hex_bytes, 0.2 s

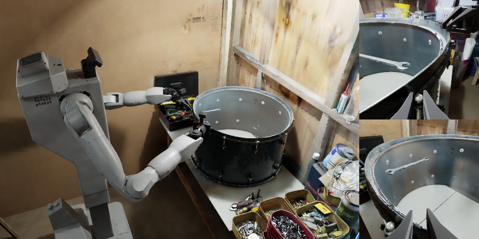R 156 1084 1544, 35 19 92, 94 -1 -35, 15. L 71 1116 1761, 67 11 -74, -74 1 -67, 12. Base. Camera 1500, 0 56 83, 100 0 0

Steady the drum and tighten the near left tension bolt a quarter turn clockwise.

8087FF80080080C7FDD147F880B81A8307FA816B46800800800
